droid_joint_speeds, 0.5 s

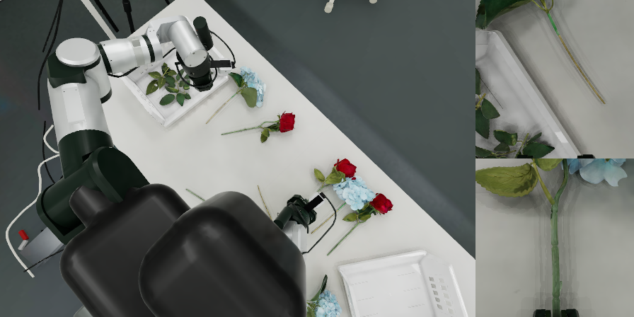R joints -18 -19 34 -86 22 47 -31, 350 -150 32, 63 -3 -78, -4 -100 0, 4. L joints -43 76 -38 -82 81 66 109, 373 414 196, 8 -6 -99, -56 -83 0, 24. Camera 153 20 1056, 13 13 -98, 72 -69 0

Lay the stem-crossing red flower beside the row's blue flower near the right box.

[-0.01, 0.01, 0.01, 0.06, 0.02, -0.04, 0.04, 1.00, 0.00, 0.00, 0.00, 0.00, 0.00, 0.00, 0.00, 0.73]
